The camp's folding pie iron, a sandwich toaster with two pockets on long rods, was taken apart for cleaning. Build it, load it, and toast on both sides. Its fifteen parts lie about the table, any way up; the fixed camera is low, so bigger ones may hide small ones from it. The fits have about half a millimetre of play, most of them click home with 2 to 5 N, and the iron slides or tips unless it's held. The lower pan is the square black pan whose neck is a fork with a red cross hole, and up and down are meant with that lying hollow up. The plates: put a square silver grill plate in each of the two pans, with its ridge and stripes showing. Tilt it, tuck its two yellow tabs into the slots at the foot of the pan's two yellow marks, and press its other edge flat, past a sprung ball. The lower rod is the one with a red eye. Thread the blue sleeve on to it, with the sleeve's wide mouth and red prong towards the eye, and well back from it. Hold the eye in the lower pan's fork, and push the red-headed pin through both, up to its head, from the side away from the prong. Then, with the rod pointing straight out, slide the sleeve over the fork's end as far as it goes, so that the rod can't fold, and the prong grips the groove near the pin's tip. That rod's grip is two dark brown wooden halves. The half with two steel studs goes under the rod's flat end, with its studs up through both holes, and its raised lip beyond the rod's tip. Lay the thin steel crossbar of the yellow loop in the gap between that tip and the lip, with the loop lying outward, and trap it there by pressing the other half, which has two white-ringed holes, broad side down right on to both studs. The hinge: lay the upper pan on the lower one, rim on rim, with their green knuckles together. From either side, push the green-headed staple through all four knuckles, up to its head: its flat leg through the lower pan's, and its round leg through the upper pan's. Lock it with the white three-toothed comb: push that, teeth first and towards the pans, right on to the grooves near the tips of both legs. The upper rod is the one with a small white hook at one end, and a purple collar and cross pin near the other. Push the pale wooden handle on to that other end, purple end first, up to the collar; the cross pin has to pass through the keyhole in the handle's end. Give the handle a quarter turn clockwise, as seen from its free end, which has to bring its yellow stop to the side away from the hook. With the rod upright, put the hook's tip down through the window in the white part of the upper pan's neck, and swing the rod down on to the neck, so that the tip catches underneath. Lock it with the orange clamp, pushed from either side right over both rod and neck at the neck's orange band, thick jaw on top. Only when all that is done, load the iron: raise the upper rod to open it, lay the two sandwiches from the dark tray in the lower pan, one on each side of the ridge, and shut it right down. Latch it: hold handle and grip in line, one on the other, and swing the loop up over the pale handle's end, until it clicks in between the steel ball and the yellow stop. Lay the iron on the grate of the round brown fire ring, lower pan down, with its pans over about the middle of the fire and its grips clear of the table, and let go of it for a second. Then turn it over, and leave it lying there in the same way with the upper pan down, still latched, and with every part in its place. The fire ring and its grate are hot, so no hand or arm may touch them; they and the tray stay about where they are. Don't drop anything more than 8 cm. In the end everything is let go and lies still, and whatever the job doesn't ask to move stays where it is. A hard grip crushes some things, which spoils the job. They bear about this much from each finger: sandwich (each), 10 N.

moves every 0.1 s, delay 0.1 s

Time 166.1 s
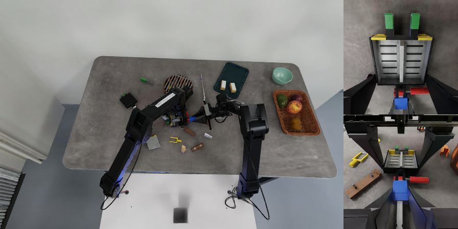C561 R534742378412546491491501600024 L520743378517599501495500600076

R516505508501504496490 L459503501498496516490
R516505508501504496490 L458504501498496516490
R516505508501504496490 L458504500498496516490
R516505508501504496490 L459504500498496516490
